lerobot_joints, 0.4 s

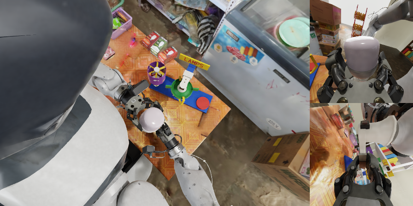R joints -45 -26 -10 -99 -111 43 -40, 229 -82 177, 17 98 11, 28 -16 95, 20. L joints 59 -46 -19 -121 42 -20 7, 200 -97 313, 3 -99 10, -96 0 28, 95. Camera 128 -177 925, 20 19 -96, 71 -71 1
{"right_j1.pos": -44.7, "right_j2.pos": -25.6, "right_j3.pos": -10.4, "right_j4.pos": -99.2, "right_j5.pos": -110.7, "right_j6.pos": 43.5, "right_j7.pos": -40.4, "right_grip.pos": 17, "left_j1.pos": 59.2, "left_j2.pos": -46.0, "left_j3.pos": -18.7, "left_j4.pos": -121.0, "left_j5.pos": 42.1, "left_j6.pos": -20.4, "left_j7.pos": 7.4, "left_grip.pos": 79}

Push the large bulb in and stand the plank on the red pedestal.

{"right_j1.pos": -44.7, "right_j2.pos": -25.6, "right_j3.pos": -10.4, "right_j4.pos": -99.1, "right_j5.pos": -110.7, "right_j6.pos": 43.5, "right_j7.pos": -40.4, "right_grip.pos": 0, "left_j1.pos": 60.0, "left_j2.pos": -45.9, "left_j3.pos": -18.0, "left_j4.pos": -119.7, "left_j5.pos": 43.8, "left_j6.pos": -20.9, "left_j7.pos": 8.8, "left_grip.pos": 70}
